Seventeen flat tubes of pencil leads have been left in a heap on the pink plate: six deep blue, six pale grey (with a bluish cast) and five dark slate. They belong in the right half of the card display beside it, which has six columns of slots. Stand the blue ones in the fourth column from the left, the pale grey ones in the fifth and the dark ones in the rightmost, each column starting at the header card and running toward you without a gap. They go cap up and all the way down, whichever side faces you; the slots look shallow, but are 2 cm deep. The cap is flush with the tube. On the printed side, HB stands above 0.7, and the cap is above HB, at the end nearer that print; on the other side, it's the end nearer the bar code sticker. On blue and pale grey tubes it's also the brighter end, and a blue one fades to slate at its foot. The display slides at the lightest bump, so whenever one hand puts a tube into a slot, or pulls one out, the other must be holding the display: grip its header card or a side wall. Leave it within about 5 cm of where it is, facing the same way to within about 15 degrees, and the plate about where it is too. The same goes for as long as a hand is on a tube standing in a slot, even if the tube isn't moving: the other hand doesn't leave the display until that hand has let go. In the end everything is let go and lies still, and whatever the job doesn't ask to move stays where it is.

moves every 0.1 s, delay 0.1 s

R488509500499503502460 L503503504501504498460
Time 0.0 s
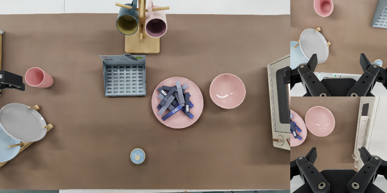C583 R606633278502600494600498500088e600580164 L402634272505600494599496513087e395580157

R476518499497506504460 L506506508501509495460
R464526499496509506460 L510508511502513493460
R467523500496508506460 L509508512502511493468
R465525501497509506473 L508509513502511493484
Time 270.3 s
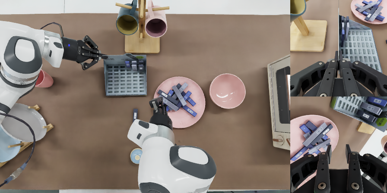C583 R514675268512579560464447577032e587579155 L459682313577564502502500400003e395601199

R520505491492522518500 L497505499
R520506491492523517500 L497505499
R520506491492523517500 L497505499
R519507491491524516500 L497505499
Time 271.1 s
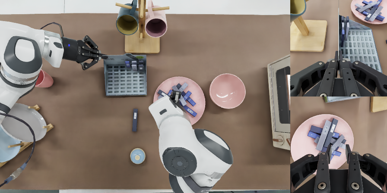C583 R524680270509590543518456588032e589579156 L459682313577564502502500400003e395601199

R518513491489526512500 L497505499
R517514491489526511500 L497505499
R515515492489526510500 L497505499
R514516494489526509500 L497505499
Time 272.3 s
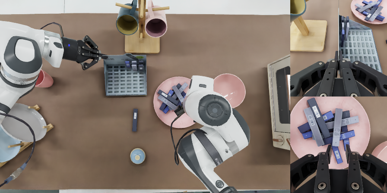C583 R540692269504599513583489554032e589581163 L459682313577564502502500400003e395601199

R496521497494509502500 L497505499
R493518497496505502500 L497505499
R492516497497504502500 L497505499
R492511498498503502500 L497505499
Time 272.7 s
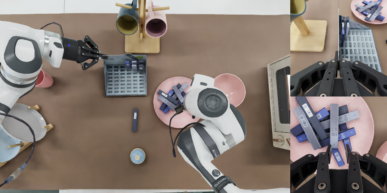C583 R542699269505599509587492548032e587582167 L459682313577564502502500400003e395601199

R492511497498503502500 L497505499
R492511497498502502500 L497505499
R493512497498502502500 L497505499
R493510496498502502500 L497505499
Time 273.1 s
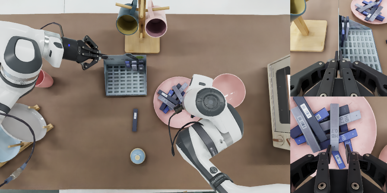C583 R542701270505600509587492548032e586583169 L459682313577564502502500400003e395601199

R493511496498502502500 L497505499
R494511496498502502500 L497505499
R494510496498502502500 L497505499
R494508495498503502500 L497505499
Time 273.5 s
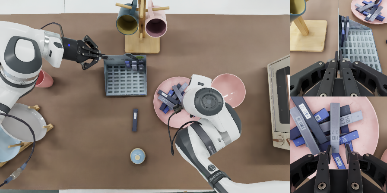C583 R541703270505600508587492548032e586583170 L459682313577564502502500400003e395601199

R494506495498503502500 L497505499
R494504495498503502500 L497505499
R494504495498502502500 L497505499
R494504495498502502500 L497505499
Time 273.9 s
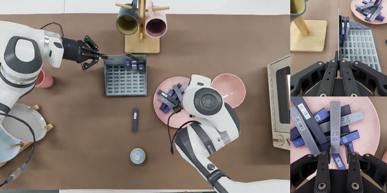C583 R541704270505600508588492548032e585584170 L459682313577564502502500400003e395601199

R495504495498502502500 L497505499
R496503496 L497505499
R497501497 L497505499
R497500498 L497505499
